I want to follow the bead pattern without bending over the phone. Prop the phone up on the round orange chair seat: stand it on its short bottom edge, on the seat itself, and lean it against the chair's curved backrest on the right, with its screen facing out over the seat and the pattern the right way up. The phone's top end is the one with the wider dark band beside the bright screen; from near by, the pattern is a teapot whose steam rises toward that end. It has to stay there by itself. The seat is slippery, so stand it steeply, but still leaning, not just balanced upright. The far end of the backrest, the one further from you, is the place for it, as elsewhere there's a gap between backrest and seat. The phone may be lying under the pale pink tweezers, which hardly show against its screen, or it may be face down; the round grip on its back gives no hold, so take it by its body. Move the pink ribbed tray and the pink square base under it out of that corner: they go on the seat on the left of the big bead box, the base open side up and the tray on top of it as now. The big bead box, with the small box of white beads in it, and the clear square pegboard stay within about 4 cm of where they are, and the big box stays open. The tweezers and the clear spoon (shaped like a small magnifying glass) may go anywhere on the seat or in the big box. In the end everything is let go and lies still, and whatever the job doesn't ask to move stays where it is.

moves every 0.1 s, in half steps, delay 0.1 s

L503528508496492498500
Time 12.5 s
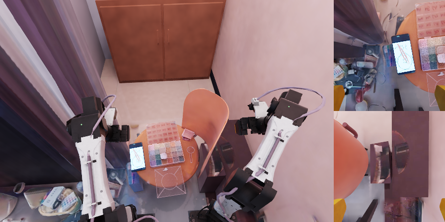C549 R581648354494589545600503507094 L439646347496589546600502505094

L507558515490484495500
L510574517486478495500
L510578517486472495460
L508580519486468495460
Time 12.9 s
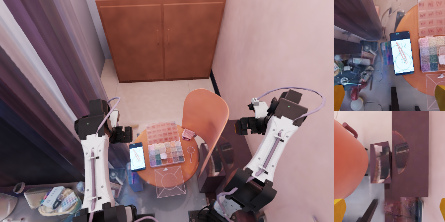C549 R581648354494589545600503507094 L441655349496591541600500510084

L508580517486468495461
L509582515486468497479
L509582515488468497490
L509580515488468497500
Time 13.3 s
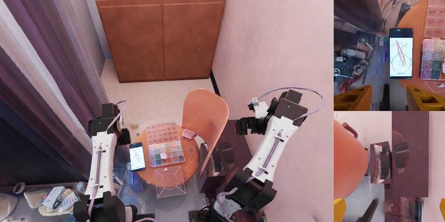C549 R581648354494589545600503507094 L443670353493594533597498524034

L509582513488468497500
L511584513488468497500
L509582511488468497500
L511582511488468497500
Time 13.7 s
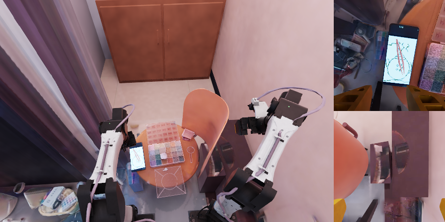C549 R581648354494589545600503507094 L445682355492596527593498536034

L511576509488470499500
L511570507490474499500
L506554505492480499500
L506544503494486501500
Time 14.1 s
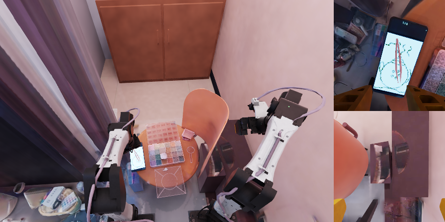C549 R581648354494589545600503507094 L448695357491598519587499549034

L506536503496492502500
L508534501496496504500
L506530499
L506526499
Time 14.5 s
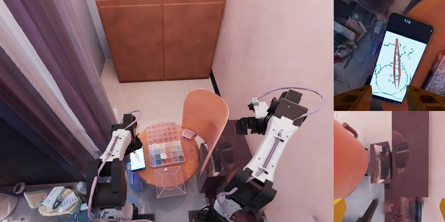C549 R581648354494589545600503507094 L449700357490598517586499551034

L504524498
L504522500496498502500
L504522500
L504520500
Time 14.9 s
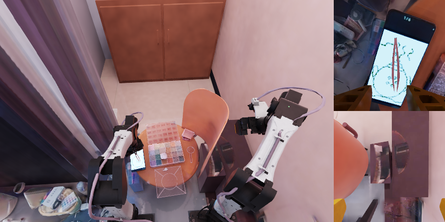C549 R581648354494589545600503507094 L449703357490598516586500551034

L504514500
L502510498
L502508498
L502508498
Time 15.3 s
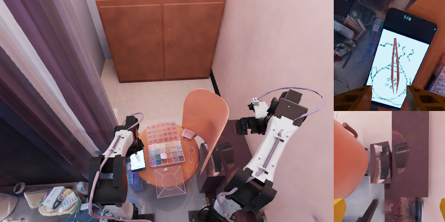C549 R581648354494589545600503507094 L450704358490598516586500551034

L502508498
L500508498
L500508498
L500506498
L500504500
L500504500
L500504500
L500504500
L500504500
L500504500
hold
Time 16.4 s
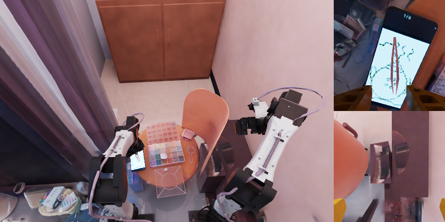C549 R581648354494589545600503507094 L450705358490598515586501551034

hold
hold
hold
hold
